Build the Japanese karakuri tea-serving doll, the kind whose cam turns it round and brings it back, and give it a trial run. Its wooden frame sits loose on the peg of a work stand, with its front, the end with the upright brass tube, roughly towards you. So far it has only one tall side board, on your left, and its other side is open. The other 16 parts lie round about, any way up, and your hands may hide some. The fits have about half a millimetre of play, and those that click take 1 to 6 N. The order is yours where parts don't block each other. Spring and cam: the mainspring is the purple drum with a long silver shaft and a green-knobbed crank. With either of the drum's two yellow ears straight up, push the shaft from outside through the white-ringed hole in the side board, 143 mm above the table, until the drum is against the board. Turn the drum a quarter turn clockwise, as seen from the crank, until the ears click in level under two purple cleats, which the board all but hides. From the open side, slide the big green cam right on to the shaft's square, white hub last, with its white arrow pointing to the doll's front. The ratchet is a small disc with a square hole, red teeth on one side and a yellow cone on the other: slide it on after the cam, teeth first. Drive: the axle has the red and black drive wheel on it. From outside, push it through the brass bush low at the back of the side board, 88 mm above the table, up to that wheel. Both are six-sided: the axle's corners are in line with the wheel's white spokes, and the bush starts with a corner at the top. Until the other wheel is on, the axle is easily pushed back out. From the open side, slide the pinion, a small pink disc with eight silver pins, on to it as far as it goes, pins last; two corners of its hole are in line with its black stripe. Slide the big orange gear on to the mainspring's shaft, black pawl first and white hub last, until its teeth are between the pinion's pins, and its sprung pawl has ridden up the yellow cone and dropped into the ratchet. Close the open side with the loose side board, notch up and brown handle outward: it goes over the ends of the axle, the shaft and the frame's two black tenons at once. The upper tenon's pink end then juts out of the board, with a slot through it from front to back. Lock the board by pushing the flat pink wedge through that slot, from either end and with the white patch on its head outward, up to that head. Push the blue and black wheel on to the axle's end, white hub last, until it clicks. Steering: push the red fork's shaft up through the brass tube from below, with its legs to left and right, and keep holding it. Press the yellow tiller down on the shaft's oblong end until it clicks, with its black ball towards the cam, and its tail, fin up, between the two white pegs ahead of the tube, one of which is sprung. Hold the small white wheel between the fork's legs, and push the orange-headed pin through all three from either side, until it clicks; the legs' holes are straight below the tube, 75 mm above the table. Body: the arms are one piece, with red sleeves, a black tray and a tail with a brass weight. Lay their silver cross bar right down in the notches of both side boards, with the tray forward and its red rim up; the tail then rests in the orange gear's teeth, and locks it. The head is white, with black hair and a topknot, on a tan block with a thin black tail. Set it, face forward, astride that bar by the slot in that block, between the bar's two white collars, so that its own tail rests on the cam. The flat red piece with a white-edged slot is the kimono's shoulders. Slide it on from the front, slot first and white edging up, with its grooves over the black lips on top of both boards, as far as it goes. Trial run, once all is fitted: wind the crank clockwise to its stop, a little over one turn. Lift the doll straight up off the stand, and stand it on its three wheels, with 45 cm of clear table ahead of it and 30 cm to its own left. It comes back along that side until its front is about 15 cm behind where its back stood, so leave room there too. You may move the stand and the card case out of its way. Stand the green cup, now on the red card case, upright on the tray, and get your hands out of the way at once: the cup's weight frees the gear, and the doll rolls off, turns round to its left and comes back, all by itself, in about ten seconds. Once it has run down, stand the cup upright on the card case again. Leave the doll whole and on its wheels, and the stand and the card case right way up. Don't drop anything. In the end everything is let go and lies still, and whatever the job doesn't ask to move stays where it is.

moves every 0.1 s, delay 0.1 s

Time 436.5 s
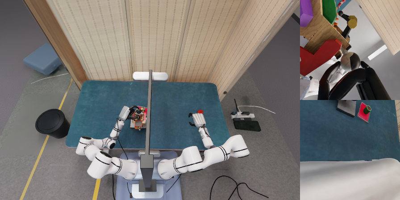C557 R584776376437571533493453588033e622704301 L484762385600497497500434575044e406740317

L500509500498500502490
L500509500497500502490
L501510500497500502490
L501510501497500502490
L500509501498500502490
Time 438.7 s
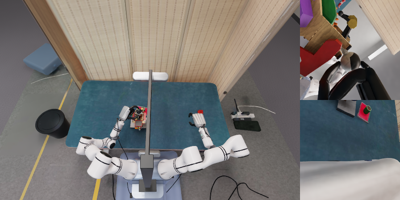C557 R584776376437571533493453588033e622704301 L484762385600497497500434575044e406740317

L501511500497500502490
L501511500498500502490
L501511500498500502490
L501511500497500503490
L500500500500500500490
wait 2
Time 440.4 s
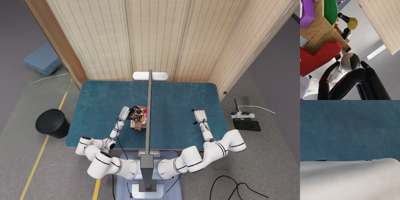C557 R598789388456586527493467594091e620703309 L484763384600495497499436577049e406740317

R512512514496502494500 L500498499500500499510
R518518518494504492500 L500498499500500500510
R521520521494504491500 L500498500500500500506
R513512513496502494500
R514513513495503494500
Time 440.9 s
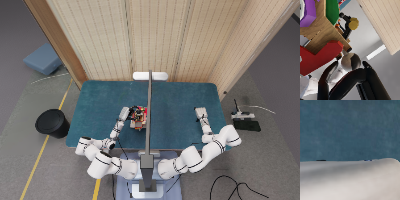C557 R605796396468592521494476597091e616704316 L484763384600495497499437577055e406740317

R520519517494504492500
R521520520494504491500
R514514512495502494500
R514513513496502494500 L496500500
R520518517494504491500 L493500500
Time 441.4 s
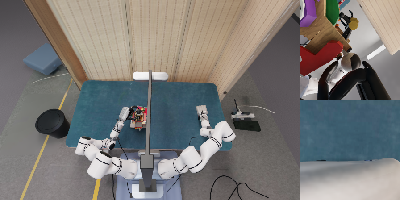C557 R615804404482597513497486599091e611708323 L483763384600495497499437577055e405739316

R521520520493504491500 L490501500
R513512513496502494500 L493501500
R515513513496503494500 L491501500
R519519517494504492500 L487502499
R521520520494504490500 L484503500500499501500
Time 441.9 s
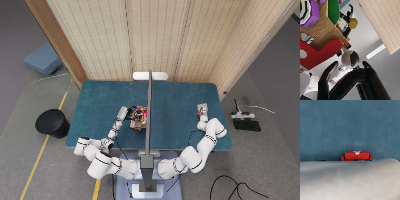C557 R624813412497600504502496600091e604714331 L479763384600494497499437577055e403738316

R514512513496502494500 L490502500
R505503505 L482502498499498504500
R502499501 L472504495498496507500
L464506494498494509500
L464507493497494511500
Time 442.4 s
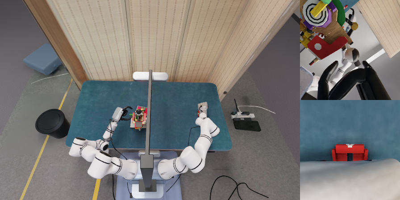C557 R627816416502600500504500600091e599720334 L469764383600501501500438578055e399734313

L477505496498496507500
L477505495498495508500
L471507491497493512500
L475505493497494509500
L476505493497495509500
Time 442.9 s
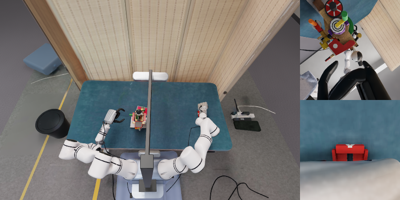C557 R627816415502600500504500600091e598719334 L454767380597521512502442581055e391724306

L470507492496493512500
L475505494497494508500
L476505493497495508500e492486486
L470507491497493512500
L476504494498495509500
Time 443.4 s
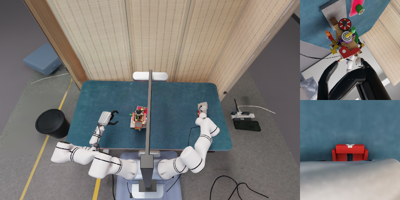C557 R627816415502600500504500600091e598719334 L442771377591537520504446584055e387716301

L477504494497495508500
L470508491496493512500
L476506493497494509500
L479505494498495508500
L477506493497495509500
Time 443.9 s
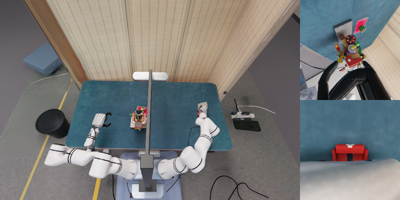C557 R627816415502600500504500600091e598719334 L430773374580554527504450587055e385709296

L476506493497494509500
L486503496498497505500
L490502496499498503500
L488503496499497505500
L488503496498497504500
